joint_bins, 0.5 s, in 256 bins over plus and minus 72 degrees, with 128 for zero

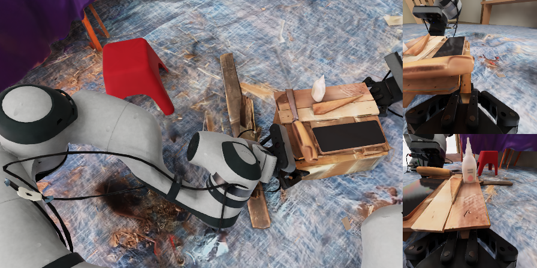R joints 93 -72 -121 -98 -12 109 -117, 515 -432 61, 2 83 -55, 100 -2 1, 24. L joints -156 -79 110 -138 -31 203 117, 332 -243 60, -1 -82 -57, -100 1 1, 24. Camera 13 9 856, 51 2 -86, -9 -99 -8

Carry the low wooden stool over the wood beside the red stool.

126 129 131 127 129 126 129 0 128 136 125 126 127 127 121 0
